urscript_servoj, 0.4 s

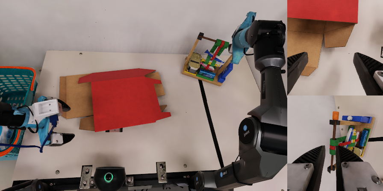R joints -13 99 -102 -10 55 98, 474 -419 267, 63 -28 -72, -71 18 -69, 20. L joints 15 78 -38 -44 63 117, 227 200 78, 16 -59 -79, -97 -24 -2, 92. Camera 2 -1 711, 47 -12 -88, -5 -99 10
servoj([-0.2306, 1.7205, -1.7830, -0.1711, 0.9649, 1.7151]) # right
rq_move(199) # right
servoj([0.2702, 1.3597, -0.6571, -0.7594, 1.0985, 2.0380]) # left
rq_move(1) # left

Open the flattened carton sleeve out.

servoj([-0.1293, 1.5620, -1.4308, 0.0053, 0.6412, 1.0372]) # right
rq_move(255) # right
servoj([0.1745, 1.5185, -0.5880, -0.9051, 0.9406, 2.0580]) # left
rq_move(0) # left
